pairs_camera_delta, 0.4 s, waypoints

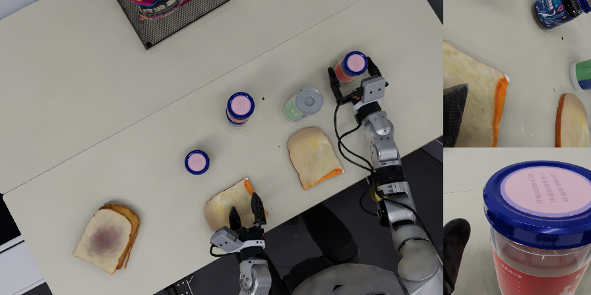R 317 -195 951, -30 -91 27, 95 -31 2, 82. L 52 132 902, -12 -87 48, 52 -47 -71, 83. Camera 986, 0 -5 -100

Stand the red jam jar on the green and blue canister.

R: position x=+0 y=+0 z=+1 rotation rx=+0.0 ry=+0.2 rz=-0.1 grip=-40 | L: position x=+2 y=-1 z=+8 rotation rx=+0.3 ry=+0.2 rz=+0.5 grip=+1
